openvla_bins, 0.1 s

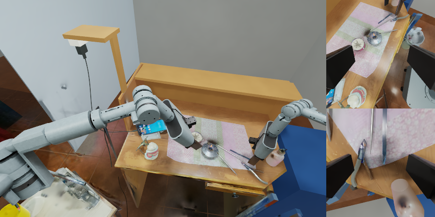R 448 230 766, -1 72 70, 56 -57 60, 88. L 116 110 611, 55 47 68, 27 67 -69, 88. Base. Camera 757, 0 -72 -69

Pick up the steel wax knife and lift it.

128 128 128 128 128 128 238 128 128 128 128 128 128 237 128 128 128
